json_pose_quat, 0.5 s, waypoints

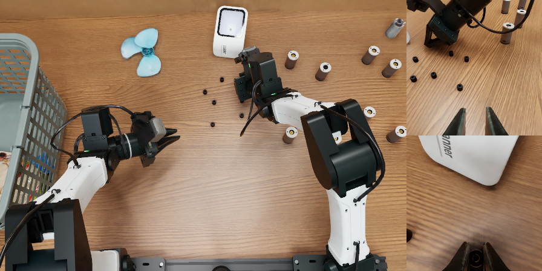R 525 -65 18, 69 25 -68, 34 -94 0, 11. L 310 123 126, 34 -87 -37, -93 -37 2, 13. Camera 33 29 902, 33 3 -94, -1 -100 -4
{"right": {"position": [0.525, -0.065, 0.018], "rotation": [0.069, -0.902, -0.157, -0.396], "gripper": 0.011}, "left": {"position": [0.310, 0.123, 0.126], "rotation": [0.322, 0.686, -0.460, 0.462], "gripper": 0.013}}

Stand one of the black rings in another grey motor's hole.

{"right": {"position": [0.493, -0.082, 0.062], "rotation": [0.066, -0.905, -0.150, -0.392], "gripper": 0.000}, "left": {"rotation": [0.322, 0.687, -0.460, 0.462]}}
